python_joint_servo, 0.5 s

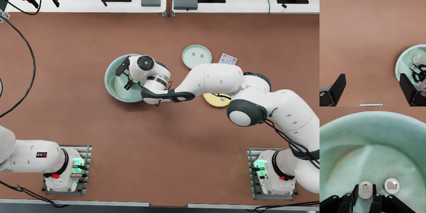R joints 49 65 17 -62 -25 147 14, 442 220 37, 20 33 -92, 83 -55 -2, 32. L joints 2 8 0 -88 -3 97 0, 612 523 417, 3 -5 -100, 1 -100 5, 89. Camera -55 37 1038, 33 1 -94, 1 -100 -1
right.servo_j([0.848, 1.135, 0.290, -1.078, -0.429, 2.569, 0.248])
right.gripper.move(0.032)
left.servo_j([0.030, 0.138, 0.004, -1.541, -0.050, 1.697, 0.006])
left.gripper.move(0.089)

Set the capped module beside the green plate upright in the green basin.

right.servo_j([0.859, 1.182, 0.290, -1.032, -0.440, 2.587, 0.227])
right.gripper.move(0.020)
